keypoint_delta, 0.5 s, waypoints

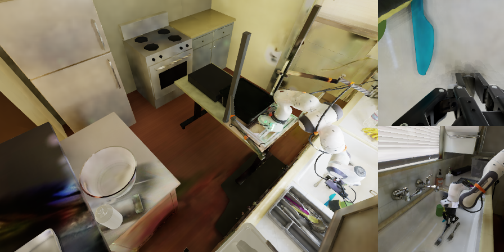R 1061 1330 482, 13 99 10, -58 -1 82, 21. Camera 1348, 0 78 62, 100 0 0

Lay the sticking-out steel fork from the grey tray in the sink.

R499498501507499488492499510
